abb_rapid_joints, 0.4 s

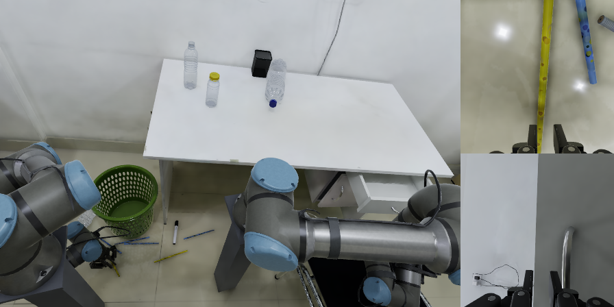R joints -202 -167 -97 -23 205 -13, -121 -888 669, 78 -48 39, 39 -9 -91, 18. L joints -60 -214 -88 9 81 9, 205 219 37, -23 -33 -92, 42 -88 22, 18. Camera -332 0 1478, 58 -29 -76, -28 -95 15
T_ROB_R: MoveAbsJ [-202.5,-167.2,-96.6,-23.4,205.0,-12.5], vmax, fine, tool0;
T_ROB_R: g_MoveTo 18.1;
T_ROB_L: MoveAbsJ [-59.7,-214.3,-88.1,9.4,81.0,9.1], vmax, fine, tool0;
T_ROB_L: g_MoveTo 18.5;

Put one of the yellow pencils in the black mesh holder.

T_ROB_R: g_MoveTo 17.8;
T_ROB_L: MoveAbsJ [-64.9,-215.5,-85.1,9.2,83.4,2.3], vmax, fine, tool0;
T_ROB_L: g_MoveTo 18.3;
